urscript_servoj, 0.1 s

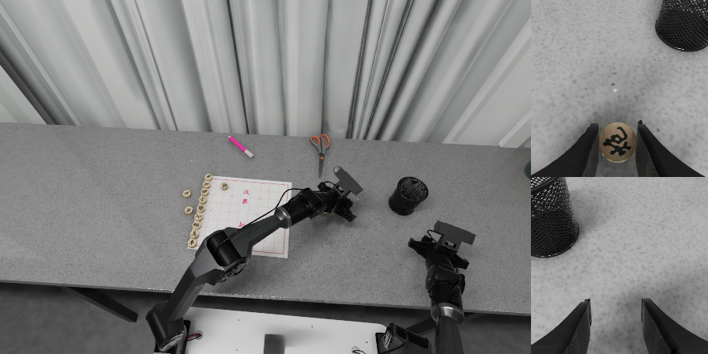R joints -22 55 -27 -1 18 -1, 256 -414 78, 70 -29 -65, -38 -93 1, 36. L joints -51 127 -113 -2 30 1, 386 -183 67, 46 -59 -66, -79 -61 0, 25. Camera -116 43 905, 56 3 -82, 6 -100 0
servoj([-0.3805, 0.9577, -0.4790, -0.0163, 0.3142, -0.0183]) # right
rq_move(163) # right
servoj([-0.8983, 2.2219, -1.9794, -0.0315, 0.5306, 0.0166]) # left
rq_move(192) # left

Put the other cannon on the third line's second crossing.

rq_move(164) # right
servoj([-0.8493, 2.1306, -1.8619, -0.0270, 0.5229, 0.0103]) # left
rq_move(209) # left
